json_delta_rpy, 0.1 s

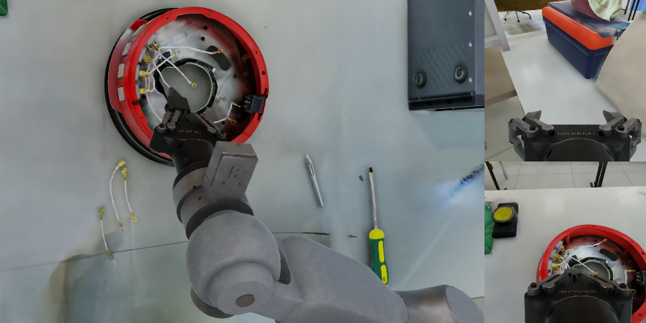R 507 -68 101, 64 -5 -77, -8 -100 0, 0. L 298 585 153, 70 -40 -59, -49 -87 2, 102. Camera 435 202 896, -2 -43 -90, 1 -90 43

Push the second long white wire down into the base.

{"right": {"position": {"x": 0.8, "y": -8.0, "z": -8.7}, "rotation": {"roll": -0.2, "pitch": 0.0, "yaw": -0.1}}}
